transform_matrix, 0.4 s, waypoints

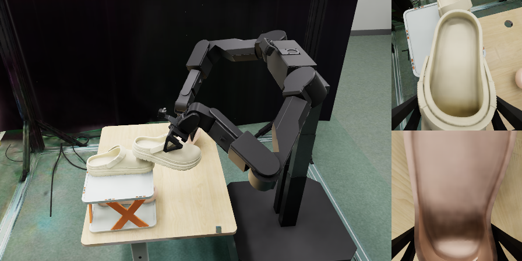R 425 -144 73, 3 17 -99, -87 49 6, 89. L 503 233 321, 58 -13 -80, -25 -97 -3, 80. Camera 513 1324 1122, -8 -82 -56, -99 10 0
right matrix: -0.496 -0.868 0.026 0.425 -0.854 0.493 0.167 -0.144 -0.157 0.061 -0.986 0.073; gripper: 0.089
left matrix: 0.773 -0.250 0.583 0.503 -0.218 -0.968 -0.126 0.233 0.596 -0.030 -0.803 0.321; gripper: 0.080

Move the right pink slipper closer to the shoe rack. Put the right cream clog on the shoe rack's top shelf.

right matrix: 0.002 -0.998 -0.065 0.402 -0.981 -0.014 0.192 -0.075 -0.193 0.063 -0.979 0.072; gripper: 0.049
left matrix: 0.866 0.010 0.500 0.568 -0.001 -1.000 0.021 0.301 0.500 -0.019 -0.866 0.296; gripper: 0.040
